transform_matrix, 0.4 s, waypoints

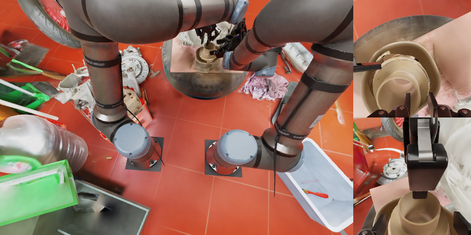R 549 -131 131, 37 79 -50, 91 -42 0, 88. L 572 -86 143, 1 1 -100, 43 90 1, 27. Camera -144 -6 737, 41 6 -91, 7 -100 -4
right matrix: 0.209 0.906 0.368 0.549 0.451 -0.423 0.786 -0.131 0.868 0.002 -0.497 0.131; gripper: 0.088
left matrix: -0.904 0.428 0.005 0.572 0.428 0.904 0.007 -0.086 -0.002 0.008 -1.000 0.143; gripper: 0.027

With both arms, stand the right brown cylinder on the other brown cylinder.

right matrix: 0.208 0.906 0.368 0.561 0.450 -0.423 0.787 -0.107 0.868 0.002 -0.496 0.117; gripper: 0.048
left matrix: -0.904 0.428 -0.001 0.571 0.428 0.904 0.006 -0.086 0.004 0.005 -1.000 0.122; gripper: 0.000
